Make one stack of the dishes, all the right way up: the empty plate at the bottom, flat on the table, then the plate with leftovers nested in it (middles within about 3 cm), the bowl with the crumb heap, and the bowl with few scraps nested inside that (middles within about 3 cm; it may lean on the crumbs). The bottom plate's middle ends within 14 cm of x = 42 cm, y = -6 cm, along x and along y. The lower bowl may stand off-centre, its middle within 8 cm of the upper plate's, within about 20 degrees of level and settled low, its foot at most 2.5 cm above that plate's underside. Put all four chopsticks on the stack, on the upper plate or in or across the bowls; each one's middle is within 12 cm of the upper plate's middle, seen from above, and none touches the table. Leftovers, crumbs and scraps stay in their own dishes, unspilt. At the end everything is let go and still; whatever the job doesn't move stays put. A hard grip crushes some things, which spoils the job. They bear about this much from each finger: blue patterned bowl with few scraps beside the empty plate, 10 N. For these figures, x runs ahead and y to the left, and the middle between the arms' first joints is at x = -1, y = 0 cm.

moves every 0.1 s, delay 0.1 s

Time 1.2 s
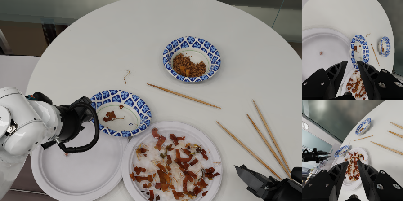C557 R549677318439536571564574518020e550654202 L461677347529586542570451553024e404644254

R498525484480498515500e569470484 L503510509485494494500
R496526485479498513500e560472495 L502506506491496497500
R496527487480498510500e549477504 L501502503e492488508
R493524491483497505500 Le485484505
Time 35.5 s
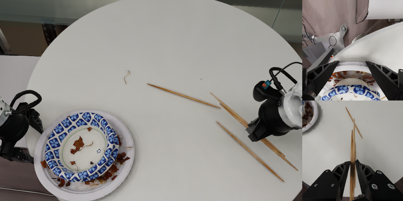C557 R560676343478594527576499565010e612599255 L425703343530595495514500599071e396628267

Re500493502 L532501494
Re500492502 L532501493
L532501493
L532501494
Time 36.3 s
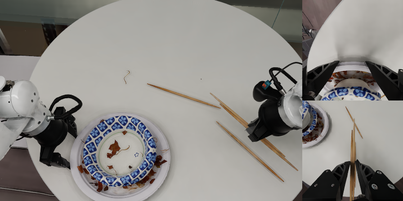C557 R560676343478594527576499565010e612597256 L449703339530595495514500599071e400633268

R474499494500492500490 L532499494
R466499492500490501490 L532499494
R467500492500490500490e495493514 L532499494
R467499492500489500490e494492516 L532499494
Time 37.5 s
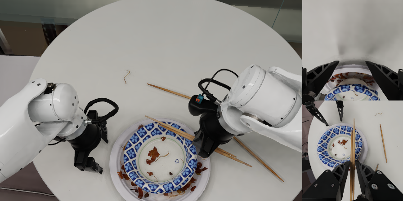C557 R524675334469594516545499589010e604594272 L468700335530595495515501599071e404633272

R495500498 L480472505
L482475505
Re499489502 L482475504
Re498487503 L482474504
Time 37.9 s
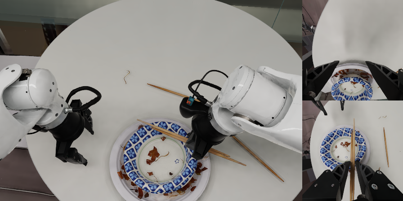C557 R521674333469594515542499591010e602593275 L459690337530595495515501599071e399628271

L482475505
L490485503
L493488502
Re497487503 L492488501
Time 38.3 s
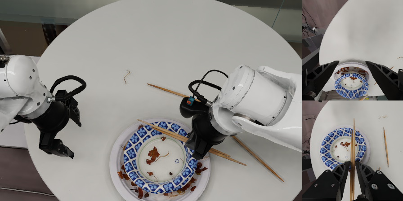C557 R521674333469594515542499591010e602590276 L453682338531595495515500599071e396624271

Re497485504 L491488502
L493491500
L494493500
L496494500
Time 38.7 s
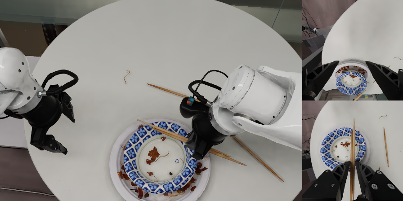C557 R521674333469594515542499591010e601587276 L450678339531595495515500599071e393620271

Re497487503 L497495500
Re496485503 L496495500
R502500501 L496495500
L496495500
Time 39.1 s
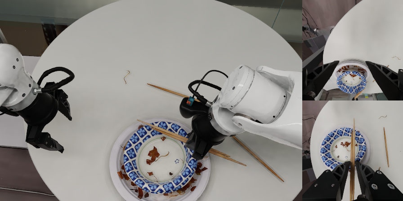C557 R521674333469594515542499591010e601584277 L448675339531595495515500599071e392618271

L498497499
hold
hold
hold
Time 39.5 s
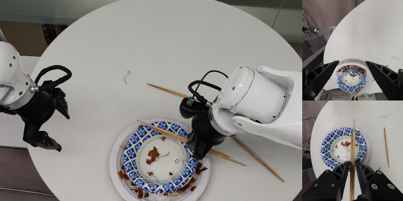C557 R521675333469594515541499591010e601584277 L448674339531595495515500599071e391617271

hold
hold
hold
R489503496499500497490
R479506491497500494490
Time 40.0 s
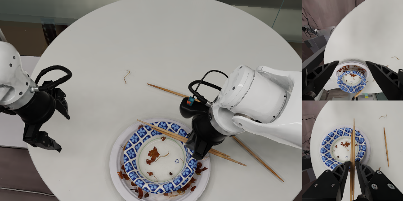C557 R521675333470594515542499591010e599584278 L448674339530595495515500599071e391617271

R472507487496499493490
R473507489496499493490e469489528
R474508490496499493490e466485528
R479508492497500492490
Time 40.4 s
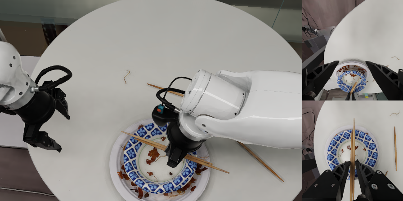C557 R510678329479597509542500591010e589582288 L448674339530595495515500599071e391617271

R483510492497500495490
R485511494498499497490
R489514496e478490511
R490516495e479487510
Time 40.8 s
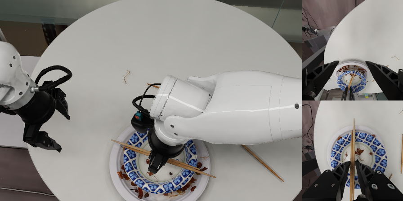C557 R503682326486599506541500591010e579581295 L448674339530595495515500599071e391617271

R499511498
R502506499
R500502500500501500514e494491501
R500502499500500500513e494491501
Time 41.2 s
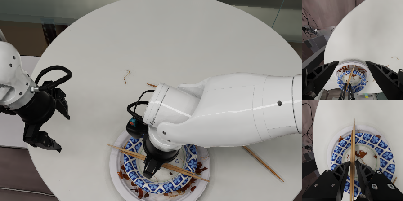C557 R501685325486599506542500591011e574578297 L448674339530595495515500599071e391617271

R502500500500499500510
hold
hold
hold
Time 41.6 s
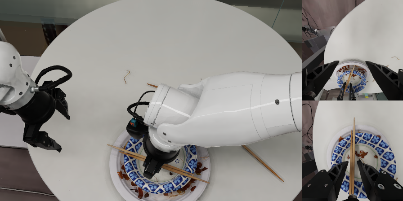C557 R501686325486599506541500591022e573576297 L448674339530595495515500599071e391617271

R500490500
R500480500
R512469504503507503500e514472485
R526463506504514505500e528468473
R535461508505516504500
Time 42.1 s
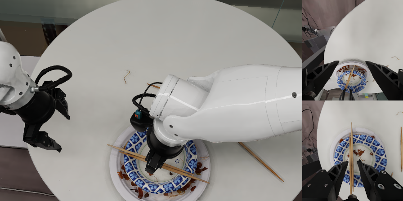C557 R504676326484598509548500588022e578570293 L448674339530595495515500599071e391617271

R532461507505515506500
R517477503503508504500
R505494501e503494494
R500501498e497495501
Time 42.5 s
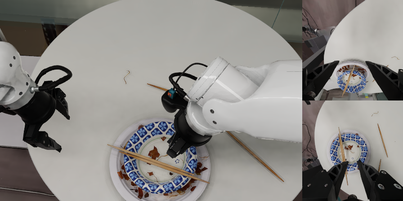C557 R515664329480596517562499578022e590564282 L448674339530595495515500599071e391617271

hold
hold
hold
R504504505500502501500e501502500
R518514519501506504500e507508497
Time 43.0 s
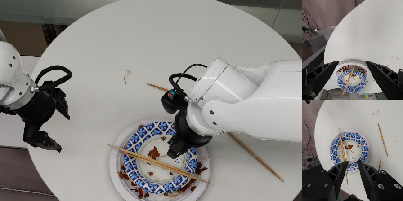C557 R515665329480596517562499578022e590564282 L448674339530595495515500599071e391617271

R540528534502510506500e515516493
R564543538503513505500e520523490
R582554530503512503500e522526487
R592560512501509501500e522526484
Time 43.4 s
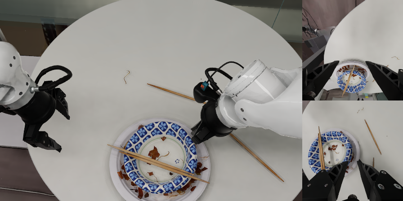C557 R533677343475593525572501570022e595570279 L448674339530595495515500599071e391617271

R591558495499506499500e519523483
R576548484498503497500e515518485
R548530485498501497500e509511490
R520512492e503504496
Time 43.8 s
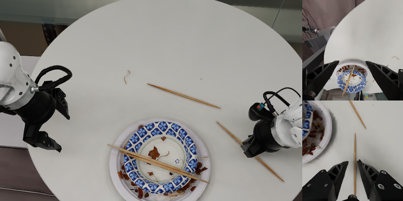C557 R565698342478594526576500565022e603578273 L448674339530595495515500599071e391617271

R504502499
hold
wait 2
R500507502
R498513504
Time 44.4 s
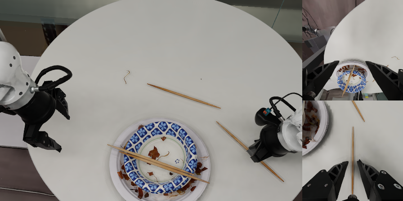C557 R567700341478594526576500565022e603579273 L448674339530595495515500599071e391617271

R499517502
R500516501
R501512499
R500507499
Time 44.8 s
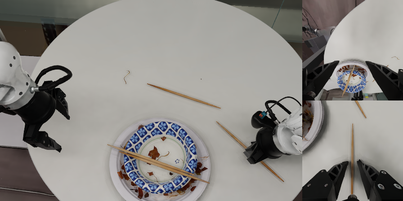C557 R567705342478594526576500565022e601582276 L448674339530595495515500599071e391617271

R500504499500500500477
R501504497500500500477
R502504497499500499491
R503504497499500499496
